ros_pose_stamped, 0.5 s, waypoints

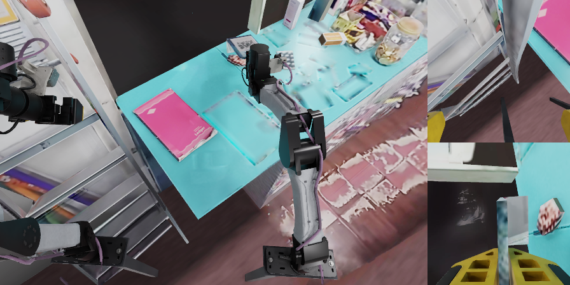R 678 -169 169, 96 -3 -28, -29 -10 -95, 6. L 274 357 300, 46 -1 -89, 2 -100 2, 94. Camera -90 -42 827, 50 1 -86, 5 -100 2
right_pose: {position: {x: 0.6778, y: -0.1693, z: 0.1688}, orientation: {x: -0.587, y: 0.546, z: -0.452, w: 0.392}}
right_gripper: {position: 0.0058}
left_pose: {position: {x: 0.2738, y: 0.3565, z: 0.2999}, orientation: {x: 0.972, y: 0.013, z: 0.236, w: 0.008}}
left_gripper: {position: 0.0944}

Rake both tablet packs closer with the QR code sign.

right_pose: {position: {x: 0.7029, y: -0.1659, z: 0.1809}, orientation: {x: -0.540, y: 0.529, z: -0.480, w: 0.445}}
right_gripper: {position: 0.0000}
